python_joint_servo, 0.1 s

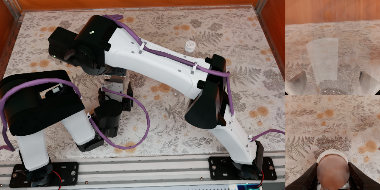R joints 69 131 139 -89 38 75, 277 75 203, 61 -13 -78, -20 -98 1, 38. L joints -61 109 18 77 -51 -11, 279 74 78, 98 -15 -16, -15 -99 0, 64. Camera -126 4 708, 49 -1 -87, -3 -100 -1
right.servo_j([1.207, 2.281, 2.418, -1.552, 0.666, 1.306])
right.gripper.move(0.038)
left.servo_j([-1.070, 1.902, 0.317, 1.352, -0.892, -0.184])
left.gripper.move(0.064)

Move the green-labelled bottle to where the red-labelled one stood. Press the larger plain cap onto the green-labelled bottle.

right.servo_j([1.209, 2.282, 2.421, -1.549, 0.676, 1.308])
right.gripper.move(0.070)
left.servo_j([-1.070, 1.902, 0.318, 1.352, -0.894, -0.184])
left.gripper.move(0.091)
